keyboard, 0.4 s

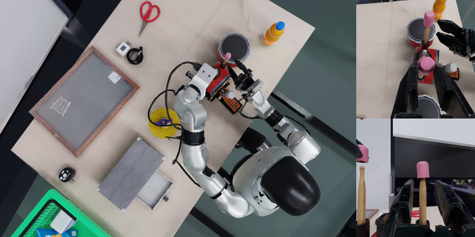R 189 980 282, -59 -53 61, 72 0 69, 30. L 93 925 229, 46 65 61, 80 0 -60, 18. Camera 1194, 0 100 10, 100 0 0

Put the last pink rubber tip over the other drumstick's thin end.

L> d1 f11 x18
